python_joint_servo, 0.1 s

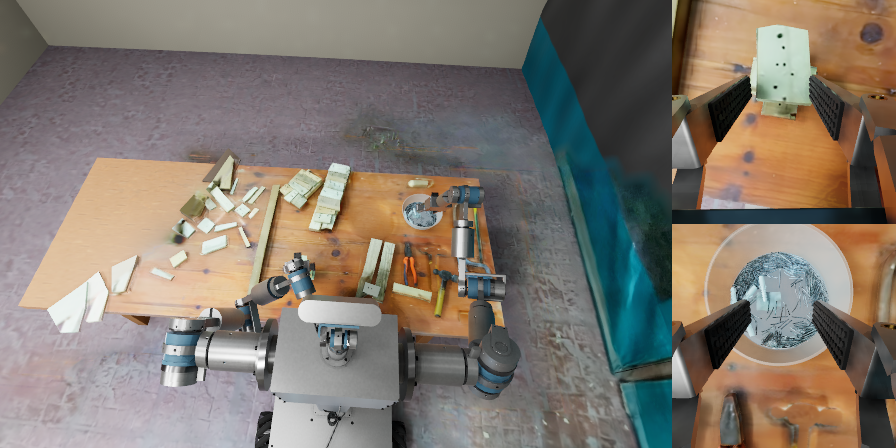R joints 156 -77 -101 -54 18 94 -1, 693 -354 101, 41 1 -91, 4 -100 0, 56. L joints -109 -102 161 -123 12 135 -72, 385 158 111, 37 7 -92, 16 -99 -1, 53. Camera -159 -1 1385, 51 2 -86, 6 -100 1
right.servo_j([2.727, -1.335, -1.769, -0.936, 0.321, 1.648, -0.020])
right.gripper.move(0.056)
left.servo_j([-1.897, -1.774, 2.809, -2.140, 0.203, 2.364, -1.253])
left.gripper.move(0.053)

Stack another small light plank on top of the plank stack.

right.servo_j([2.721, -1.332, -1.768, -0.931, 0.329, 1.645, -0.034])
right.gripper.move(0.057)
left.servo_j([-1.868, -1.769, 2.774, -2.123, 0.202, 2.330, -1.222])
left.gripper.move(0.011)
